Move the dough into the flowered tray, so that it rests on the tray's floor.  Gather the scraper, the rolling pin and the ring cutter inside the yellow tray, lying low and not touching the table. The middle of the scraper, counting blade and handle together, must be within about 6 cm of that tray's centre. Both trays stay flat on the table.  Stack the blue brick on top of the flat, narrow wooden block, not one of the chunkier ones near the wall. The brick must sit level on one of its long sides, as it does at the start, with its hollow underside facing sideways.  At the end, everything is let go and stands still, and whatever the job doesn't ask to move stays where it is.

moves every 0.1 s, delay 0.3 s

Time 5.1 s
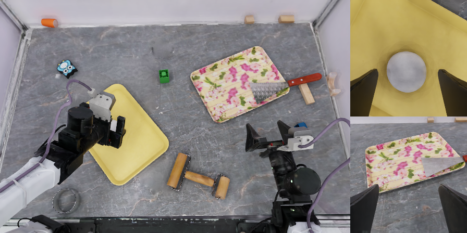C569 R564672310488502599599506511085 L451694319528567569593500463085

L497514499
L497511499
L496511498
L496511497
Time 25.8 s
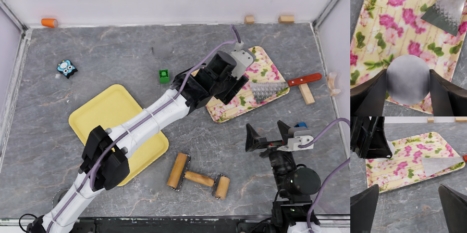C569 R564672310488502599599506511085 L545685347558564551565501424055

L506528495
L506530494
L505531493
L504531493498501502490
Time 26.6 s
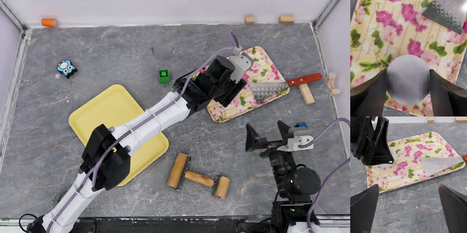C569 R564672310488502599599506511085 L545690347558563551565501424055

L504530493498501502490
L504528493498501502490
L504528493498501503490
L503528492497501503490
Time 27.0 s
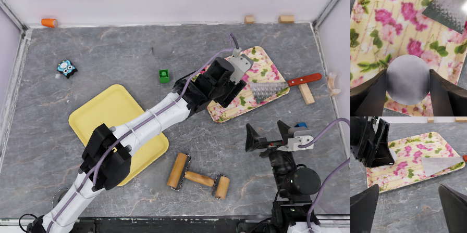C569 R564672310488502599599506511085 L545691347558563551565501424055

L503528492497501503490
L503528492497501503490
L503528492497501503490
L503528492497501503490
L503526493498501503490
L503519493
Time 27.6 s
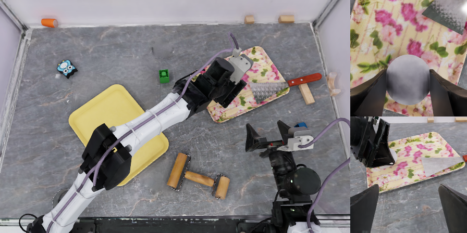C569 R564672310488502599599506511085 L545691347559563551565501424055

L502509496
L501499500
L501495502
L500496502
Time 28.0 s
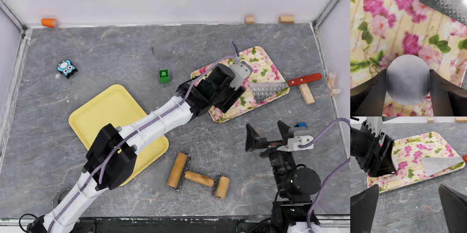C569 R564672310488502599599506511085 L545699345557566549565501424055

L500496502
L500497502
L500497502
L500497502
L500496502
L500497502
L500496502
L500497502
L500497502
L499497502
L500497501
L500497501
L499497501500499499531
L499497501500499499531
L499497501500500499529
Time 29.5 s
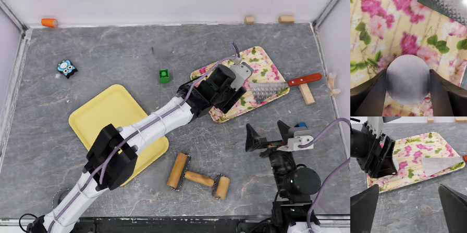C569 R564672310488502599599506511085 L546699345557566549564501424055

L498498500
L498499500
L497499500
L497499500
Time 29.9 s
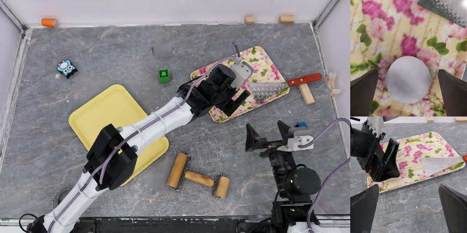C569 R564672310488502599599506511085 L546698345558565549564501424084

L497499500
L497499499
L497493499
L497487499
L496473498
L493460497
L484450491499498501500
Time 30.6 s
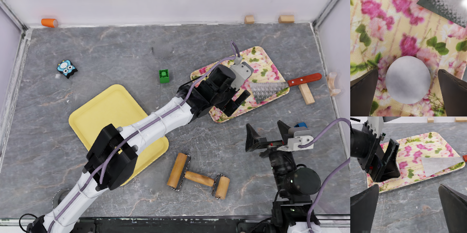C569 R564672310488502599599506511085 L546699345558565549564500423084

L476441486499497501500
L466443479498495502500
L458450476498492503500
L457464476497491503500
